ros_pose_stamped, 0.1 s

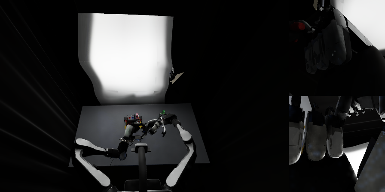R 363 -77 248, -49 57 66, -12 -80 59, 40, tips 30 108 76, 33 42 82, 25 75 10, 40 75 -2, 55 74 -17. L 359 -41 279, -1 -92 38, 90 16 40, 49, tips 33 -111 72, 34 -36 75, 16 -73 11, 30 -72 -4, 44 -72 -18. Camera -43 -9 1192, 62 -3 -79, -2 -100 3
right_pose: {position: {x: 0.3628, y: -0.0774, z: 0.2482}, orientation: {x: 0.260, y: -0.318, z: -0.911, w: 0.026}}
right_gripper: {position: 0.0400}
right_thumb: {thumb_x: 0.0297, thumb_y: 0.1077, thumb_z: 0.0758}
right_index: {index_x: 0.0327, index_y: 0.0415, index_z: 0.0817}
right_middle: {middle_x: 0.0249, middle_y: 0.0749, middle_z: 0.0099}
right_ring: {ring_x: 0.0400, ring_y: 0.0747, ring_z: -0.0017}
right_little: {little_x: 0.0551, little_y: 0.0742, little_z: -0.0173}
left_pose: {position: {x: 0.3587, y: -0.0412, z: 0.2789}, orientation: {x: 0.471, y: 0.295, z: -0.447, w: 0.701}}
left_gripper: {position: 0.0490}
left_thumb: {thumb_x: 0.0328, thumb_y: -0.1111, thumb_z: 0.0720}
left_index: {index_x: 0.0341, index_y: -0.0356, index_z: 0.0747}
left_middle: {middle_x: 0.0162, middle_y: -0.0728, middle_z: 0.0109}
left_ring: {ring_x: 0.0303, ring_y: -0.0724, ring_z: -0.0037}
left_little: {little_x: 0.0438, little_y: -0.0718, little_z: -0.0178}

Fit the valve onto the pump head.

right_pose: {position: {x: 0.3739, y: -0.0728, z: 0.2505}, orientation: {x: 0.225, y: -0.319, z: -0.921, w: 0.012}}
right_gripper: {position: 0.0369}
right_middle: {middle_x: 0.0249, middle_y: 0.0749, middle_z: 0.0100}
left_pose: {position: {x: 0.3587, y: -0.0411, z: 0.2787}, orientation: {x: 0.471, y: 0.296, z: -0.447, w: 0.701}}
left_gripper: {position: 0.0003}
left_thumb: {thumb_x: 0.0328, thumb_y: -0.1112, thumb_z: 0.0720}
left_ring: {ring_x: 0.0304, ring_y: -0.0724, ring_z: -0.0036}
